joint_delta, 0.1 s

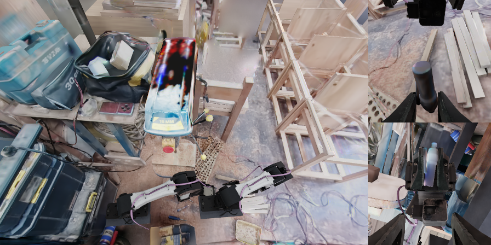R joints -71 184 92 -78 -24 -17, 100 -313 299, 9 98 -17, -93 2 -36, 44. L joints -74 179 73 77 5 25, 120 -243 243, 16 -86 -48, -94 2 -34, 19. Camera -108 -44 1403, 55 -3 -83, -7 -100 0

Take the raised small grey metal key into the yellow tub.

R517490468518476507499 L501494514544534506481
